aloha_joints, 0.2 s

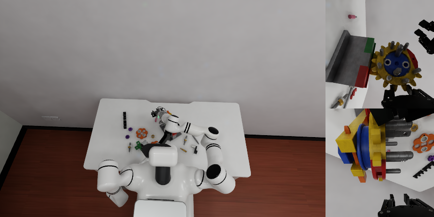R joints 67 108 54 80 28 -64 45, 486 76 225, 61 35 -71, -54 84 -4, 27. L joints 16 -129 -42 -73 -9 -26 91, 369 -40 183, 84 -53 -7, 15 11 98, 35. Camera -157 -18 1373, 50 3 -87, 4 -100 -2
[0.271, -2.259, -0.737, -1.271, -0.154, -0.445, 1.582, 0.57, 1.177, 1.887, 0.946, 1.391, 0.494, -1.113, 0.780, 0.44]

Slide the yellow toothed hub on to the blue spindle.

[0.231, -2.259, -0.715, -1.256, -0.272, -0.448, 1.668, 0.00, 1.177, 1.887, 0.946, 1.391, 0.494, -1.113, 0.780, 0.44]
